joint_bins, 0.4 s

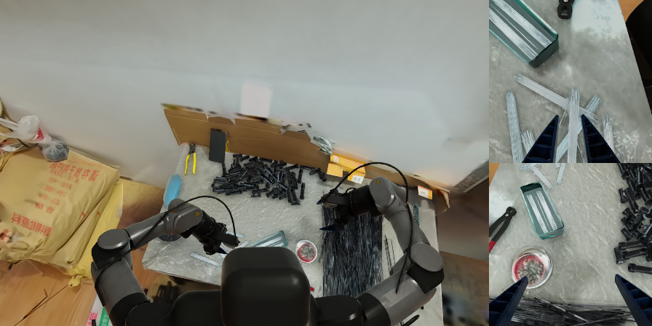R joints -46 -73 46 -65 59 -75 -6, 394 -311 172, 2 59 -81, 100 -4 0, 98. L joints -59 46 -73 -83 -77 -57 -13, 306 55 66, -24 -49 -84, -91 40 3, 24. Camera -12 15 1313, 49 -3 -87, -4 -100 2

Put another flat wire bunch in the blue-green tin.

128 128 128 128 128 128 128 246 130 130 131 133 134 121 151 60
